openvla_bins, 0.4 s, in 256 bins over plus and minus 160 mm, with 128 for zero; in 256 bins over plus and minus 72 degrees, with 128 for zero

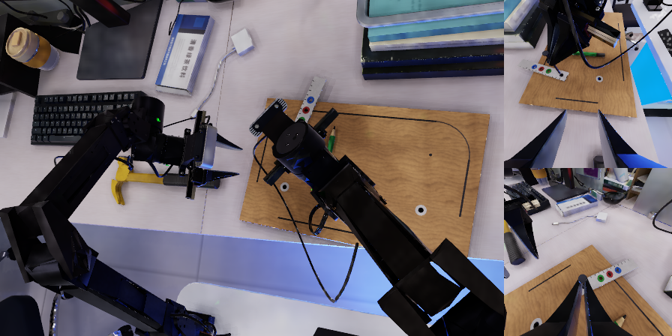R 63 -67 844, -27 -44 86, 69 -71 -15, 4. L -34 -13 883, 95 16 26, -11 98 -19, 46. Camera 830, -42 -23 -88

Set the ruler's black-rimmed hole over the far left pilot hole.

128 128 128 128 128 128 0 128 128 128 128 128 128 133
